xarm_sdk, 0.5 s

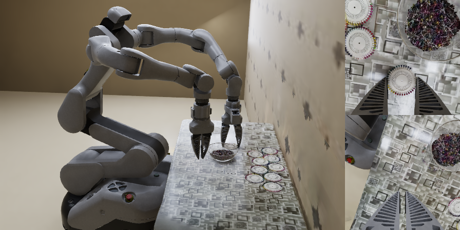R 460 -160 98, 0 0 -100, 82 57 0, 13. L 524 187 14, 0 0 -100, -92 -38 0, 72. Base. Camera 866 -1613 834, -32 88 -34, 94 35 0
right.set_servo_cartesian([459.6, -160.4, 98.3, -179.8, 0.0, 125.0])
right.set_gripper_position(89)
left.set_servo_cartesian([524.3, 187.0, 14.4, -179.9, 0.0, -67.5])
left.set_gripper_position(513)
base.move(0.0, 0.0, 0.0)

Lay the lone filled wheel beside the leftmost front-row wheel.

right.set_gripper_position(91)
left.set_servo_cartesian([523.3, 186.4, 38.7, -179.8, 0.0, -67.7])
left.set_gripper_position(483)
base.move(-0.1, 0.0, 0.0)
